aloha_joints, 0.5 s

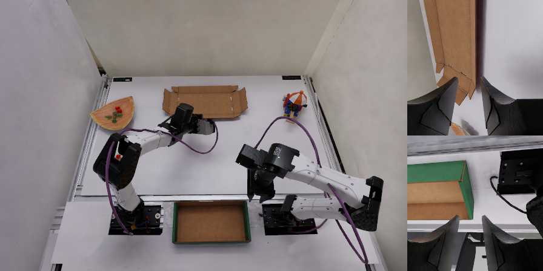R joints 60 64 61 -84 -4 67, 35 -154 139, -3 6 -100, -11 -99 -6, 35. L joints -33 99 58 2 0 67, 412 87 78, 66 -41 -63, -69 -1 -72, 36. Camera -181 18 937, 51 1 -86, 0 -100 -1
[-0.571, 1.726, 1.006, 0.042, -0.006, 1.177, 0.41, 1.053, 1.116, 1.065, -1.471, -0.062, 1.171, 0.40]

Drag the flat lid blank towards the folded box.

[-0.572, 1.726, 0.999, 0.047, 0.000, 1.176, 0.41, 0.075, 1.383, 1.162, -1.452, -0.388, 0.072, 0.41]
